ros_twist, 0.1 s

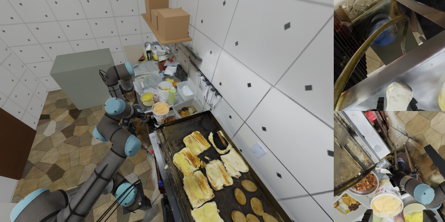R 187 -146 550, 26 42 -87, -85 53 0, 65. L 341 64 24, 52 -12 -85, 51 84 19, 32. Camera 203 -687 1232, 20 59 -78, 95 -32 0

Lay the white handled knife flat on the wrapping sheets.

right_twist: {linear: {x: 0.000, y: 0.000, z: 0.000}, angular: {x: 0.00, y: 0.00, z: 0.00}}
right_gripper: {position: 0.065}
left_twist: {linear: {x: -0.119, y: 0.052, z: 0.121}, angular: {x: 0.00, y: 0.00, z: 0.00}}
left_gripper: {position: 0.000}
